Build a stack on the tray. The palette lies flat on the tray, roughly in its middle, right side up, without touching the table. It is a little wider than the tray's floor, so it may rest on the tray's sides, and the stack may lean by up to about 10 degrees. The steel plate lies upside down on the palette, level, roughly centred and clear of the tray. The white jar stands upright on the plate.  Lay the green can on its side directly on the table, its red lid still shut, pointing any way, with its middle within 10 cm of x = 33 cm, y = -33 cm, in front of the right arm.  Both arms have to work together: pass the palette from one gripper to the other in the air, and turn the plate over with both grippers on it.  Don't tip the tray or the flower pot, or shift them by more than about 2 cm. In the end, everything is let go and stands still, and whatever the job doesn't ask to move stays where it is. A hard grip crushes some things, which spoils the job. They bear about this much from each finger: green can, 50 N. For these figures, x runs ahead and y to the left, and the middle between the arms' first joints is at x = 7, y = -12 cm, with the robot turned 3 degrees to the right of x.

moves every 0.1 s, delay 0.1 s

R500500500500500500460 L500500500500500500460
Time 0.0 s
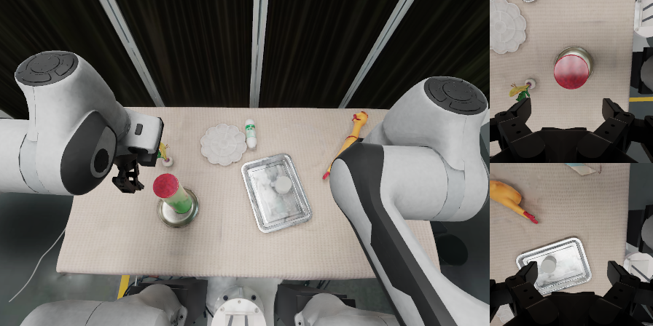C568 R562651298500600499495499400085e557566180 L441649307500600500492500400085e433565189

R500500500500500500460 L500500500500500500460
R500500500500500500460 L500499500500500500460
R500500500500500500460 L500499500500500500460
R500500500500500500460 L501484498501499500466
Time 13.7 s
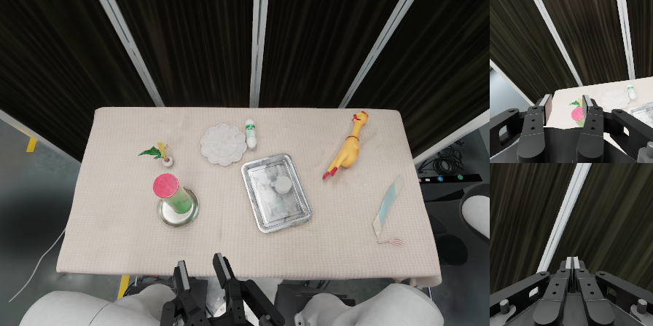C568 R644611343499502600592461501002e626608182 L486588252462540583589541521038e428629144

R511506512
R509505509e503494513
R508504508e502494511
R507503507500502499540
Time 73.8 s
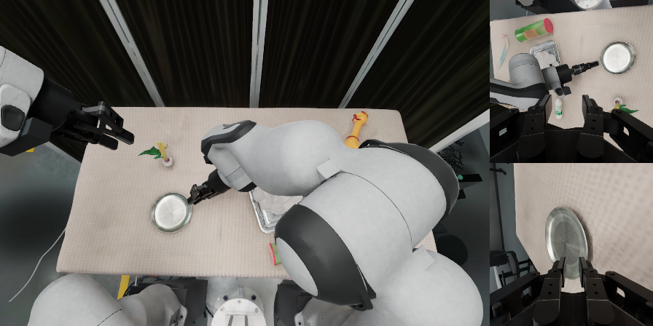C568 R457713304427561469558579521018e534577265 L439619310546589500411546497037e392577193

R497503503
R498502501
hold
hold
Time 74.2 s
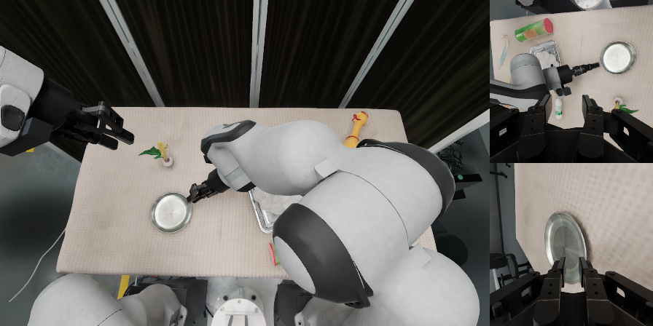C568 R457714305427561471557579522018e534578266 L439619310546589500411546497037e392577193

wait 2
R500508500
R501517500
R501521500
R501522500
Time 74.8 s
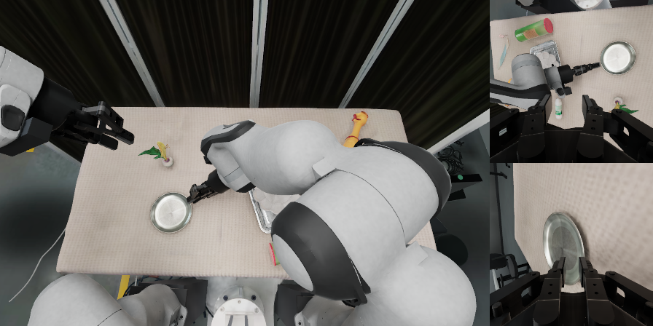C568 R457716305427561471557579522018e533579266 L439619310546589500411546497037e392577193

R500517501
R499512502
R496507501
R493505500
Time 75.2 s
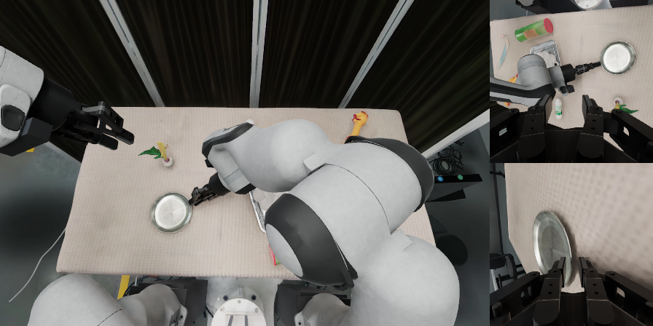C568 R457721304427561470558579522018e532582269 L439619310546589500411546497037e392577193

R491504498
R489505497
R489507496
R488509495
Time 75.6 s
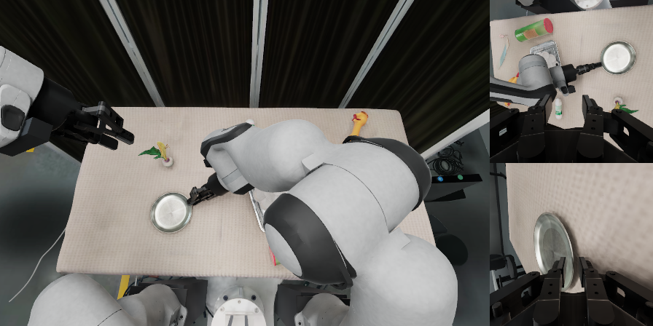C568 R455721304426561471557579521018e531583270 L439619310546589500411546497037e392577193

R488510494
R488512493
R489512493
R491511494
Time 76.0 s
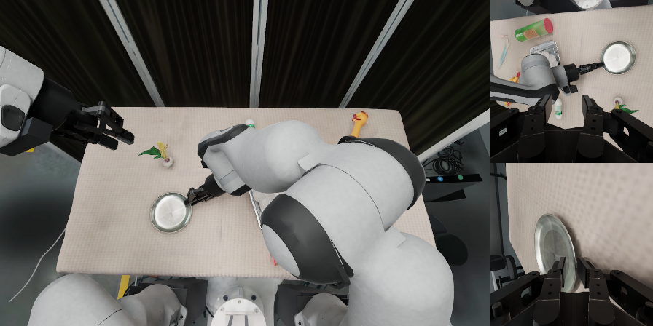C568 R453721304426561471557579521018e530583270 L439619310546589500411546497037e392577193

R491511494
R490511493
R490511493
R490511493
R491511493
R491511493
R491511493
R491511493
R491511493
R491511493
R491511493
R491511493
R491511493
R491511493
R491511493
R494508496
R498505498
R499506499500499499482
R500506499500499499482
R500505499500499499486
